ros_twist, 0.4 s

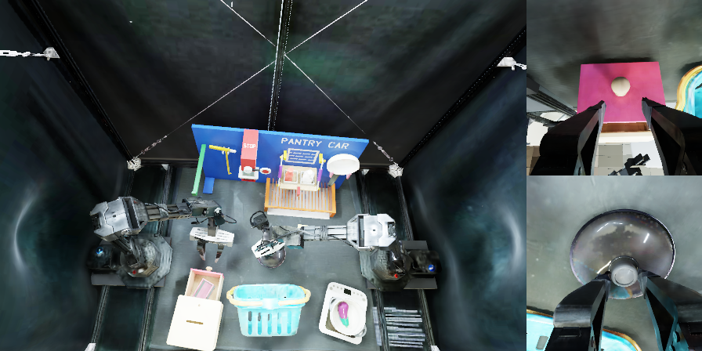R 41 -19 35, -1 -1 -100, 48 -88 0, 25. L -6 210 94, -57 8 -82, -14 -99 0, 35. Camera -231 66 1244, 45 -4 -89, 1 -100 5

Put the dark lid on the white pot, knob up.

right_twist: {linear: {x: -0.026, y: -0.053, z: 0.130}, angular: {x: 0.01, y: 0.00, z: -0.10}}
right_gripper: {position: 0.000}
left_twist: {linear: {x: -0.057, y: 0.015, z: 0.103}, angular: {x: -0.06, y: -0.18, z: -0.25}}
left_gripper: {position: 0.025}
